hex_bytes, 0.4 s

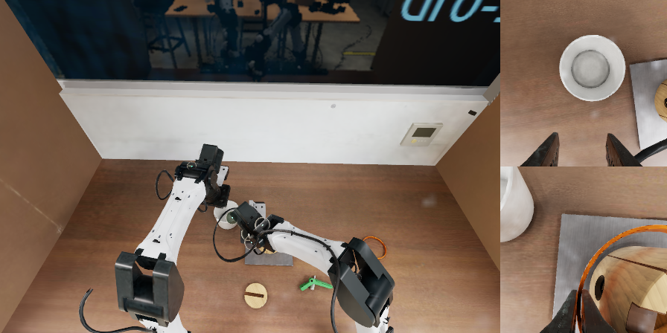R 22 802 411, -4 86 51, 100 4 1, 3. L -102 674 452, 6 94 34, 98 0 -19, 30. Camera 889, 1 75 66, 100 -1 0

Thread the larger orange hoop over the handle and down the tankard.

7E980782C804805807FFF800800800800800800AC4
